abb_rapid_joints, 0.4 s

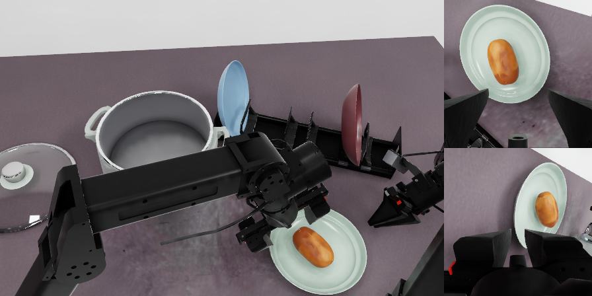R joints -36 101 64 -84 -31 -53, 208 -350 70, -12 67 -74, -13 73 68, 19. L joints -72 127 121 -64 -2 -88, 174 -160 118, 9 -32 -94, -30 89 -33, 77. Camera -165 -5 753, 65 -5 -76, -7 -100 1
T_ROB_R: MoveAbsJ [-36.4,100.5,64.2,-84.2,-30.9,-52.9], vmax, fine, tool0;
T_ROB_R: g_MoveTo 19.5;
T_ROB_L: MoveAbsJ [-71.5,126.7,120.7,-64.2,-1.5,-88.5], vmax, fine, tool0;
T_ROB_L: g_MoveTo 76.5;

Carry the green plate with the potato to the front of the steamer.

T_ROB_R: MoveAbsJ [-34.6,100.1,59.9,-79.5,-31.7,-51.2], vmax, fine, tool0;
T_ROB_R: g_MoveTo 19.7;
T_ROB_L: MoveAbsJ [-69.8,99.9,87.1,-54.9,-13.1,-72.4], vmax, fine, tool0;
T_ROB_L: g_MoveTo 77.8;
